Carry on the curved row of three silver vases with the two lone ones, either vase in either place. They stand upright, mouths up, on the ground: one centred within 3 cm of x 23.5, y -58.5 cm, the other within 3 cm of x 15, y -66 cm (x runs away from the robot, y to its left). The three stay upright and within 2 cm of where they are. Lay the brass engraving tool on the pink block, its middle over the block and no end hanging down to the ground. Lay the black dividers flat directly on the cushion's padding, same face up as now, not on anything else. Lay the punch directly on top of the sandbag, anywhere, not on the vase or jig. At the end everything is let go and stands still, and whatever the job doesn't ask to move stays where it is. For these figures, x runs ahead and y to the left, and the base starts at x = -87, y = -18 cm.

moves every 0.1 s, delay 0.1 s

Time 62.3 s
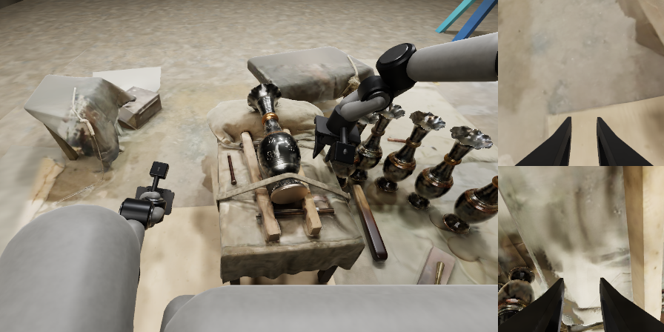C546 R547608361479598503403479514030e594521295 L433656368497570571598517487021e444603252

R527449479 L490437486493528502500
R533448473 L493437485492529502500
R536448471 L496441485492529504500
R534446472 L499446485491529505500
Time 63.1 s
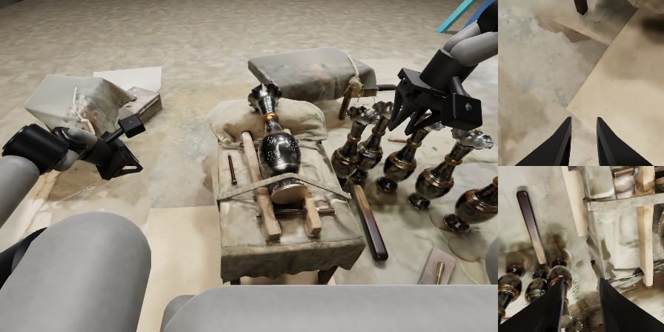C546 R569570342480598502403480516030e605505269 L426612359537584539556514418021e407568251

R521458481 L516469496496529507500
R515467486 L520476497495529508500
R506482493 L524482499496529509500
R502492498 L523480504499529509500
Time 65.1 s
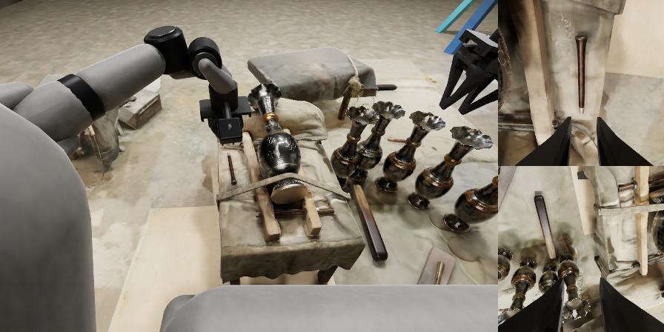C546 R582556334480598503403480513030e612501258 L489595359500600499401500484021e433543293

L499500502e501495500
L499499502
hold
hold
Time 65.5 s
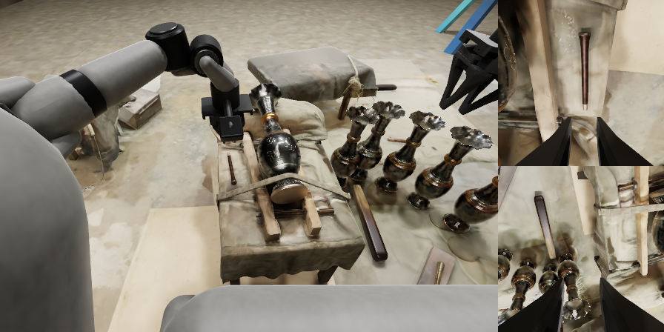C546 R582556334480598503403480513030e613501258 L489594360501600499401501485021e434542294

hold
R506508494500505499500
R512515488500511498500
R518523480500517498500
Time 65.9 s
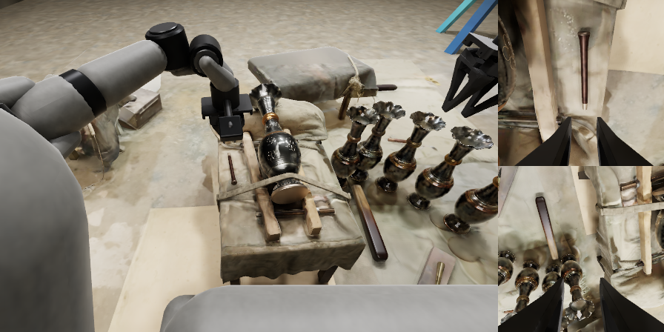C546 R580558332481598503404480520030e608500256 L484593361501600500401501485021e428541296

R510509488502512498500
R513510485503516497500
R524524476502525497505
R539540462499532495505
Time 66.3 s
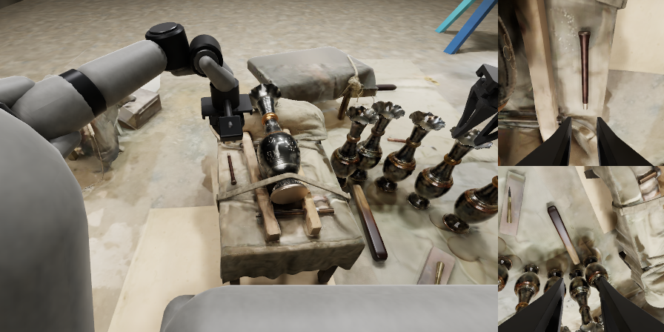C546 R593571322484599506414484547032e611495244 L489594360501600500401501484021e434542294

R539537464500533495505
R539536464499533495500
R539539463497534495500
R538541462497534496500
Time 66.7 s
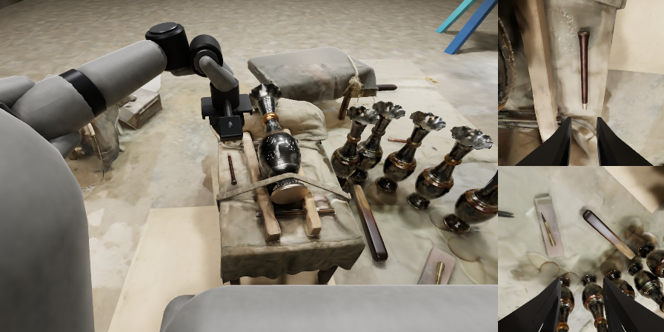C546 R609587308494599509445489583036e603488235 L489594360501600500401501485021e434542294

R537544460497533498505e498502498
R537544460496533498505e504508501
R538543464496533498505
R537543466497533499500
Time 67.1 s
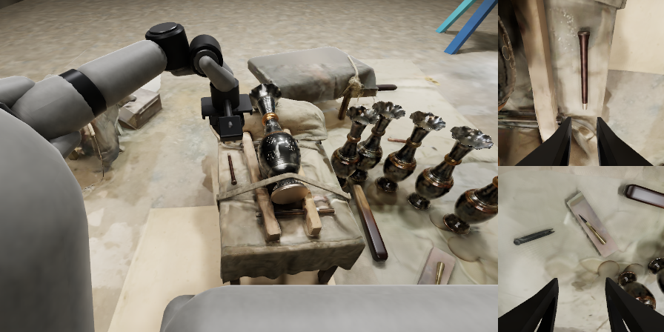C546 R622603293499600505483495598041e602489235 L489594360501600500401501485021e434542294

R533543464497531500500
R531540466497529501500
R523530477498522500500
R517523482498516500500
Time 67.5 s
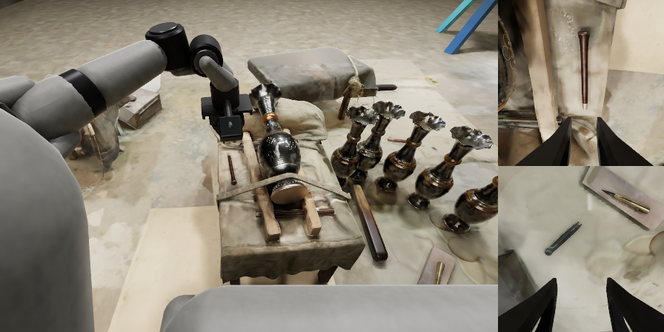C546 R636618280500600501525499597042e607494239 L489594360501600500401501485021e434542294

R507512492500508500500
R503506496
R502501499
hold
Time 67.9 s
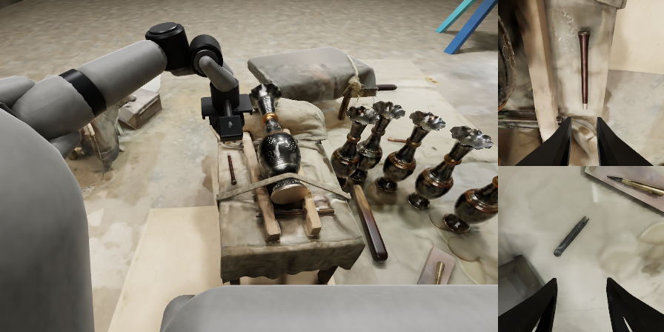C546 R638622277499600500534500594042e610497241 L489594360501600500401501485021e434542294

hold
hold
hold
hold
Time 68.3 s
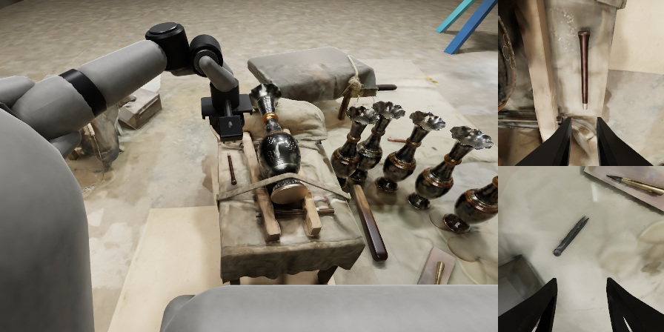C546 R638622277500600500535500594042e610498241 L489594360501600500401501485021e434542294

hold
R503510497500504500500
R506520494500509500500
R508538487499516501500
R509550485499521501500
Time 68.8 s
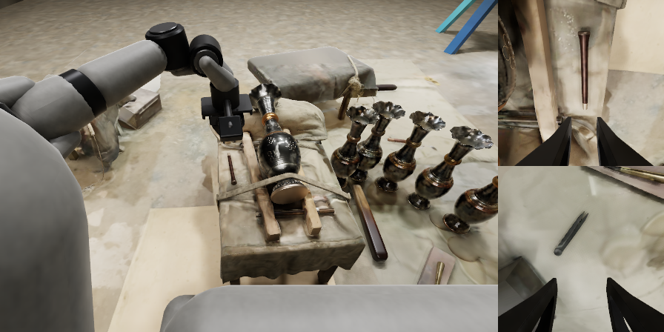C546 R642629275501600501547499589042e613504243 L489594360501600500401501485021e434542294

R510559482499524501500
R509562481500525502500
R509559482500525502500
R509556482499524501500
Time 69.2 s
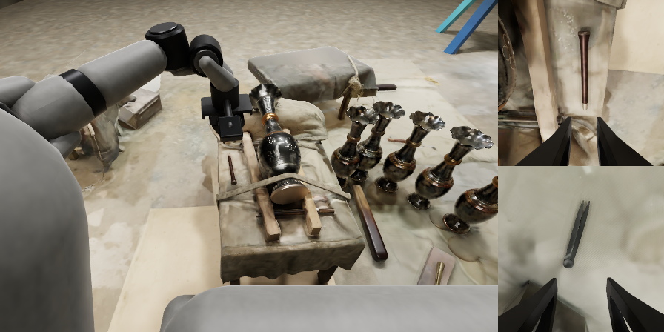C546 R648651268500600501575499566042e620520248 L489594360501600500401501485021e434542294

R505544487499518501500
R503534493500512501500
R501517499501506501500
R500507501
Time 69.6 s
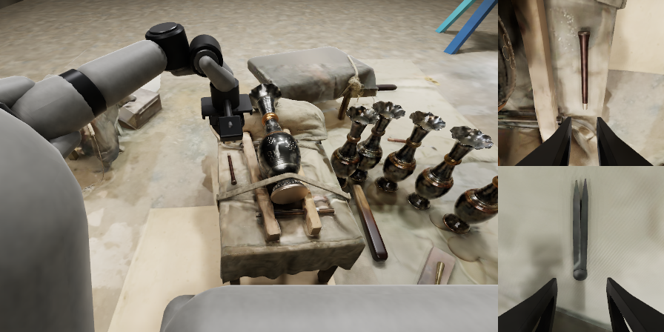C546 R651665263500600499586501550042e622533250 L489594360501600500401501485021e434542294

R499501503
R499500503
R499500503
R498500503
R499500503
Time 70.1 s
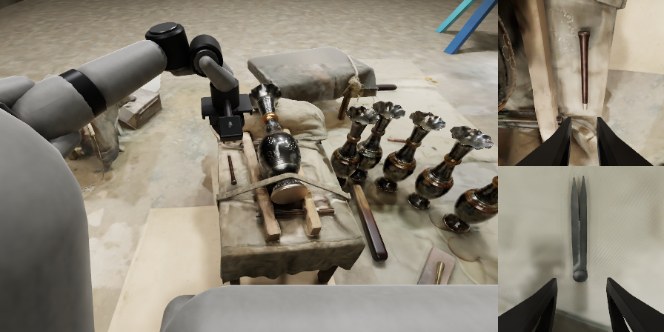C546 R651665263500600499587501550042e622534250 L489594360501600500401501485021e434542294

hold
hold
hold
hold
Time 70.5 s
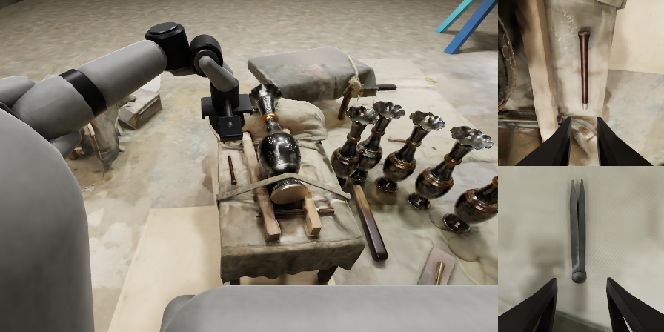C546 R651665263500600500587500550042e622535250 L489594360501600500401501485021e434542294

R498512500
R497522501
R495533501
R493537499
R495534498
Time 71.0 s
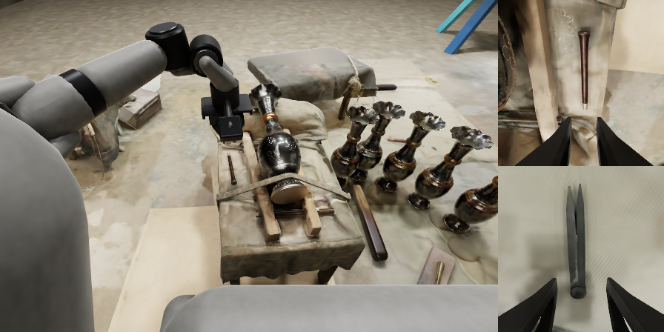C546 R650673265500600501587500550042e623541251 L489594360501600500401501485021e434542294

R496529497
R498519498
R498512499
R499507499
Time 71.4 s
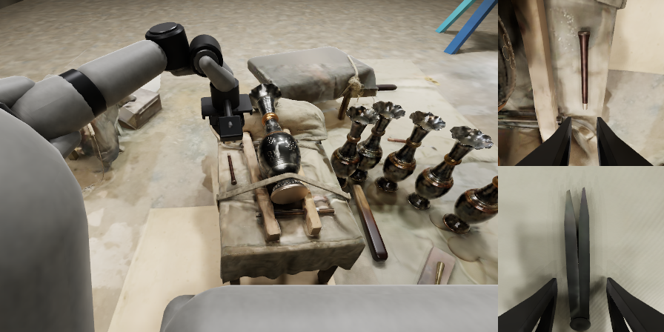C546 R649682264500600501587500549042e622551251 L489594360501600500401501485021e434542294

R500506499
R500504498500500499460
R500503498500500500460
R499502499499500500472
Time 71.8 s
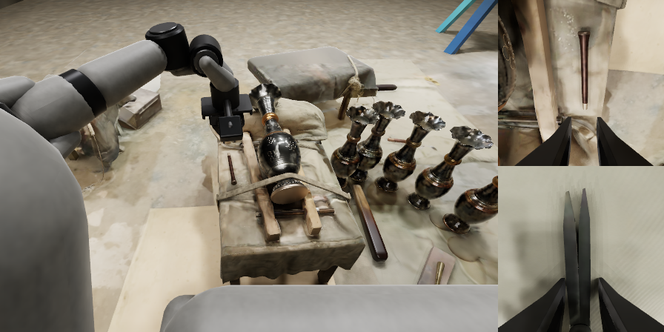C546 R650683264500600501587500549018e622552251 L489594360501600500401501485021e434542294

R499501499499499500483
R499501500500499500483
R499501500500500500483
R499489499
R499477500
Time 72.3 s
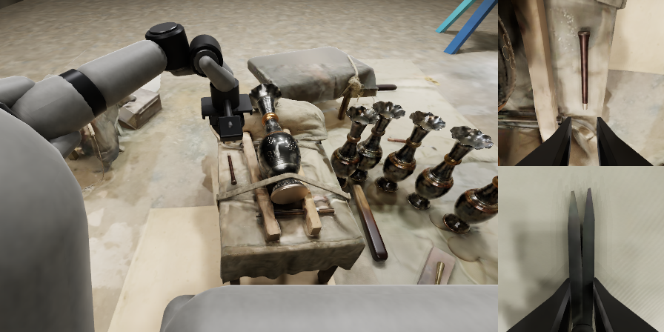C546 R649683264500600501587500550018e622551251 L489594360501600500401501485021e434542294

R503468500
R511464503
R510477503
R506491501
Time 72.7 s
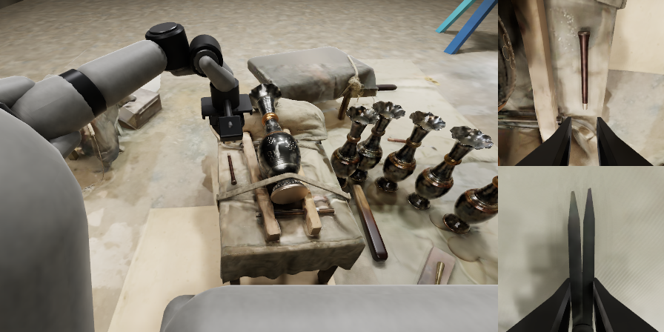C546 R648673264499600501587501550018e623543251 L489594360501600500401501485021e434542294

R502499500
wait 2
R497492506500494499490
R492485513500488499490
R485472527501479499490
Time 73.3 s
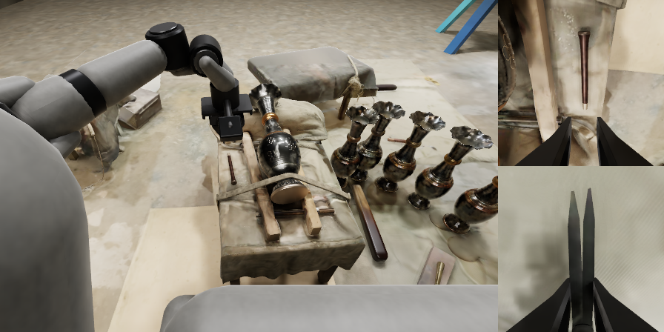C546 R646670266499600500583501556018e622537251 L489594360501600500401501485021e434542294

R485462534502473498490
R482455540502468498490
R480453540501466498490
R478452540501466499490
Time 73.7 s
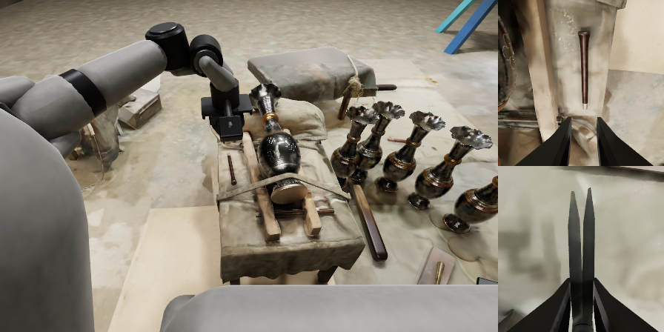C546 R637655280501600502551498586018e621525249 L489594360501600500401501485021e434542294

R478452540502466499490
R478452543502465499490
R476452542502464499490
R472454542502465499490
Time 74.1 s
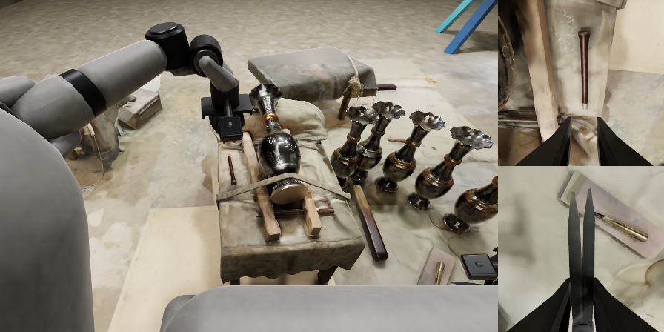C546 R627637297500600504503496600018e619514247 L489594360501600500401501485021e434542294

R470456541502465499490
R464460542501465500490
R460462542501465500490
R452467545501464500490
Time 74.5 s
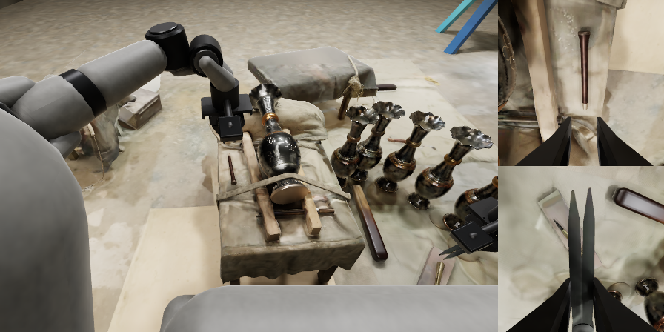C546 R616622311499600505462495592018e618510247 L489594360501600500401501485021e434542294

R443470546501463501490
R437474546501464502490
R434477546501466502490
R431482546501467502490
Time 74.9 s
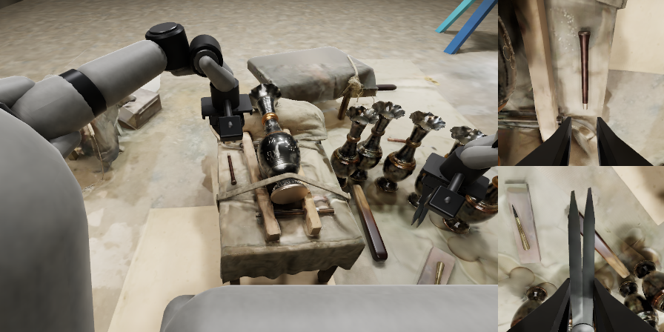C546 R590608332495600504418493557018e620523256 L489594360501600500401501485021e434542294

R431485546501468502490
R428485546501468503490
R425483547502468503490
R429482545502471503490
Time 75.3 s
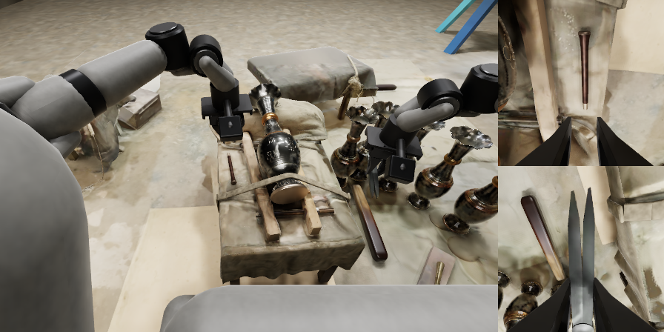C546 R569604347493600501403493523018e615543274 L489594360501600500401501485021e434542294

R432483541501473503490
R452502529501482502490e454499543
R467519519502490501490e468503525
R485526508501496500490
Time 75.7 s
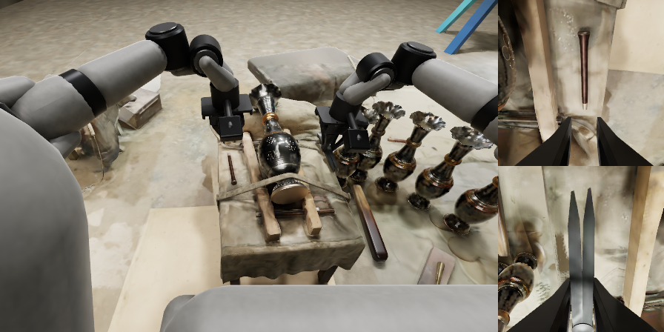C546 R545604362490599500401490491018e597550295 L489594360501600500401501484021e434542294

R494527503
R497522500
R499519499e497500501
R499511499e499494501
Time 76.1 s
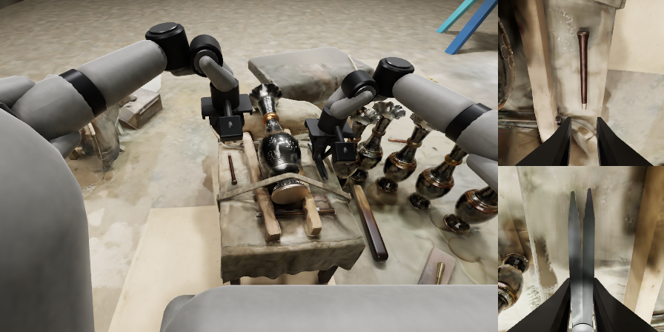C546 R544612362490599500401490492018e593553297 L489594360501600500401501485021e434542294

R503503501
R503498503
R503499502
R503499501
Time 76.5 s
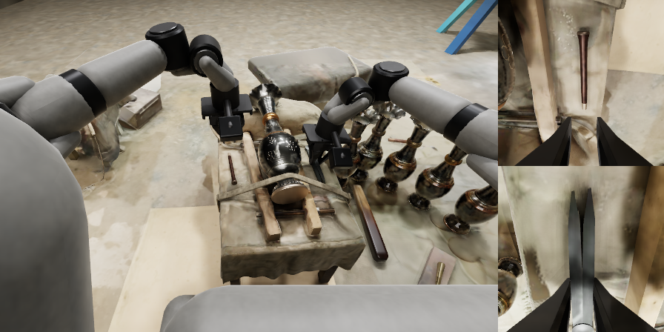C546 R544614362489599499401489491018e593552297 L489594360501600500401501485021e434542294

R503499502
R502500501
R502500501
hold
R501500501500500500514
R501500500500500500514
R500500500500500500512
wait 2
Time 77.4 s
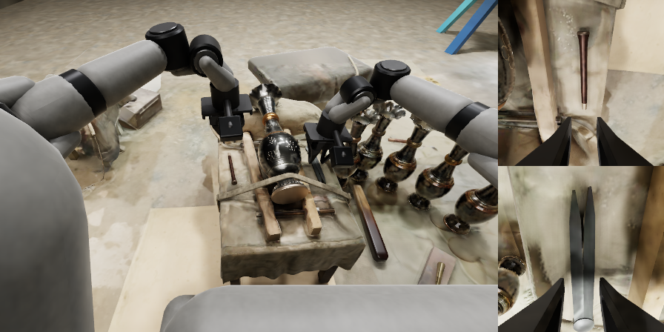C546 R544614362490599499401490491030e593551297 L489594360501600500401501485021e434542294

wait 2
R502488498
R505475497
R515460493
R522452487e521452485
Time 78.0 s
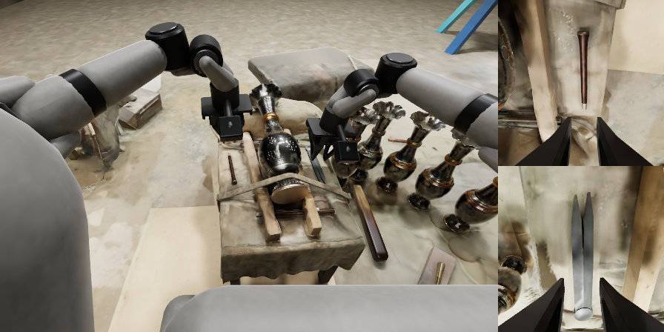C546 R545607361489599499401489491030e595546296 L489594360501600500401501485021e434542294

R535449479501502499500e528445473
R542445476502505499500
R544441479502512499500
R543442480500519500500
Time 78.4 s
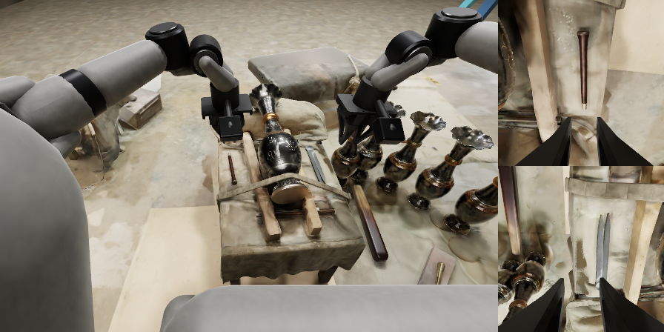C546 R558587352490599500401490495030e604528286 L489594360501600500401501485021e434542294

R541443484500523500500
R541443487501525498500
R531455490501520498500
R522467492501514499500
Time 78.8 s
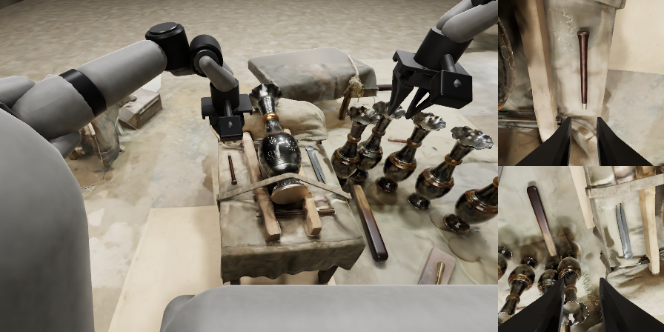C546 R573565346490599503404489525030e610511270 L489594360501600500401501485021e434542294

R511485495500507500500e498487488
R503498497e497493496
hold
R496499502
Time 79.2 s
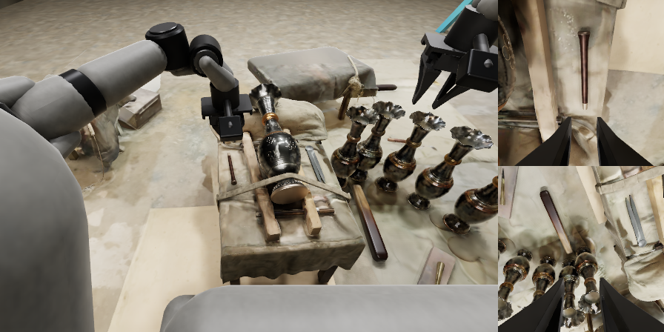C546 R578559344492600504407491534030e610506264 L489594360501600500401501485021e434542294

R497500501
R497500501
hold
hold
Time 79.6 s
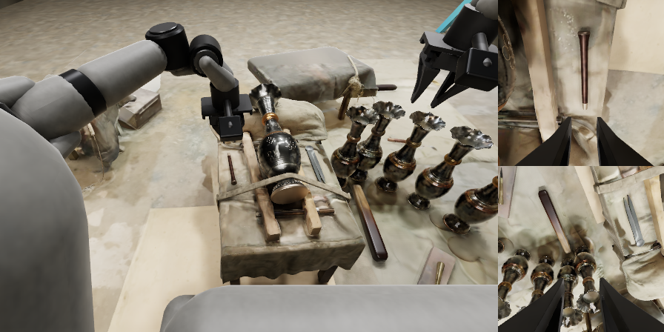C546 R577559344491600504406491534030e610506264 L489594360501600500401501485021e434542294

hold
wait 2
L501513497
L501525494501499501500
L503536491e498503496
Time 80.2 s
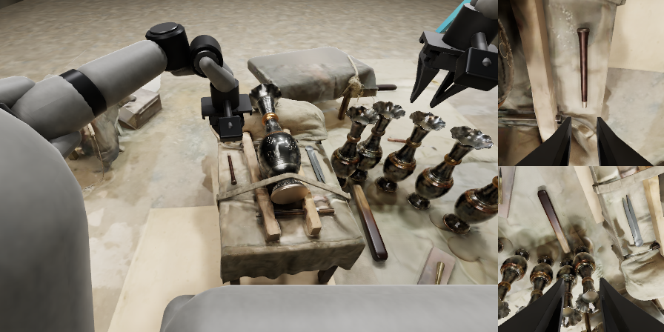C546 R577559344491600504406490534030e610506264 L490595360500600501401500485021e434543294

L502543490499498501500e499502497
L496535497
L497526503
L499519501
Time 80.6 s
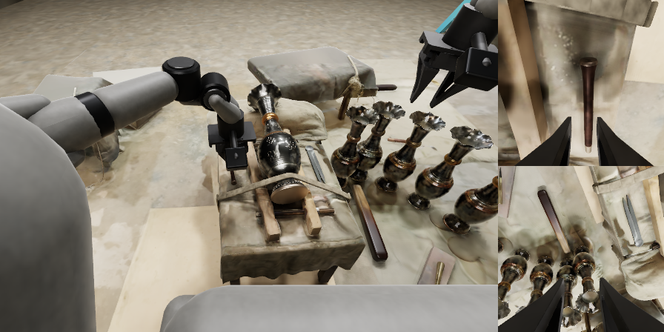C546 R577559344491600504406490534030e610506264 L490610357498600502401498484021e434545293

L499514499e503496502
L502507500e503491502
L500503503
L501502502500500499479
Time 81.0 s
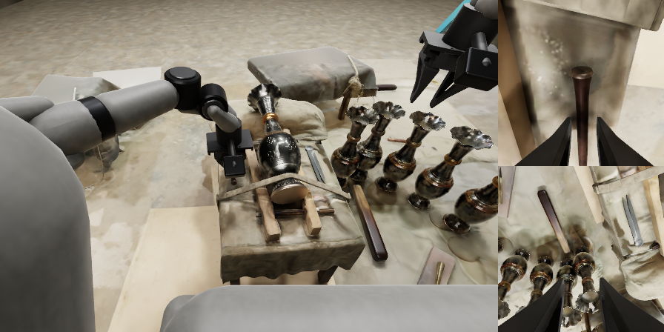C546 R577559344491600504406490534030e610506264 L489615357499600500401499483021e434545293

L501502501500500499479
L501502500500500500490
L501502500500500500490
L501501501500500500490
L499492500
L497483500
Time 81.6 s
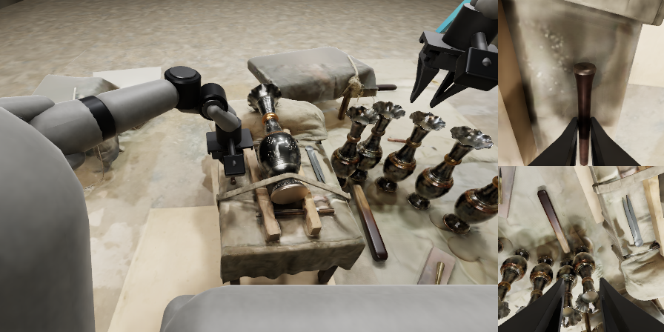C546 R577559344491600504406490534030e610506264 L489615357499600500401499483011e434544293

L495470499
L493463498e495469495
L492466499e497469495
L493470501
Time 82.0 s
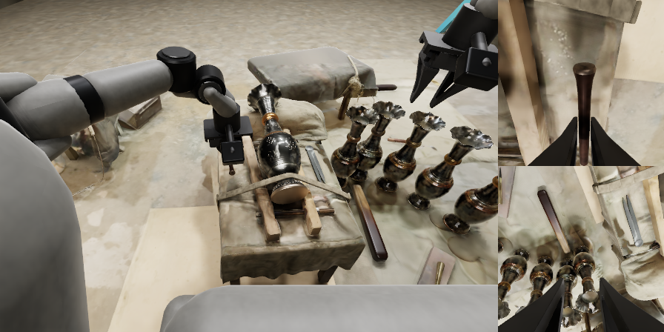C546 R577559344491600504406490534030e610506264 L489602357498600501401499485011e433537293

L495485500
L495495499
L497500499
L498500498
